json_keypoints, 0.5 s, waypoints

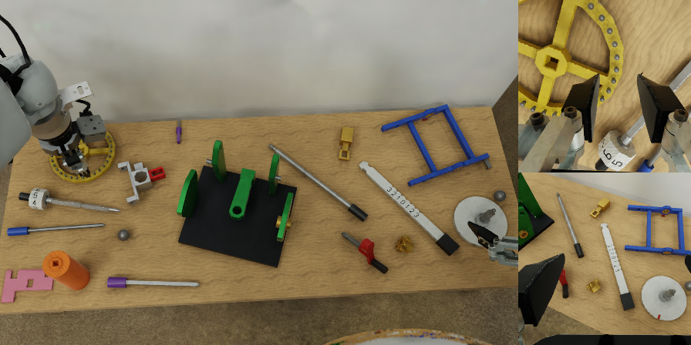R 362 -326 506, 71 29 -65, 39 -92 1, 98. L 582 377 277, -1 0 -100, -91 -41 1, 34. Camera 129 45 1214, 41 -3 -91, -6 -100 0
{"right": {"points": [277.8, -360.5, 583.5, 339.6, -271.5, 505.2, 385.3, -379.9, 506.5]}, "left": {"points": [582.9, 377.0, 396.7, 557.5, 365.7, 276.9, 606.8, 387.8, 276.5]}}

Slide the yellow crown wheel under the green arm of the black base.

{"right": {"points": [277.9, -360.6, 583.4, 339.7, -271.8, 505.0, 385.3, -380.2, 506.3]}, "left": {"points": [583.5, 374.9, 360.3, 559.1, 363.3, 240.5, 607.2, 384.7, 240.2]}}
